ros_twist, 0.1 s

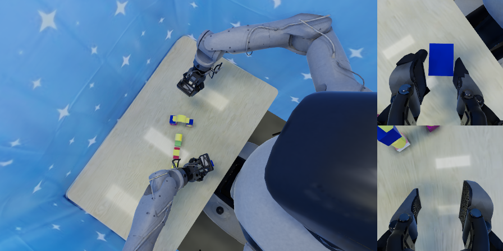R 442 -173 122, 4 57 -82, 100 -7 0, 49. L 188 53 89, -42 -64 -64, -84 54 0, 29. Camera 260 88 1032, 10 -14 -98, -82 -57 0

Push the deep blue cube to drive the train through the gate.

right_twist: {linear: {x: 0.000, y: 0.000, z: 0.000}, angular: {x: 0.00, y: 0.00, z: 0.00}}
right_gripper: {position: 0.051}
left_twist: {linear: {x: 0.097, y: 0.178, z: 0.092}, angular: {x: -0.03, y: -0.03, z: 1.11}}
left_gripper: {position: 0.018}
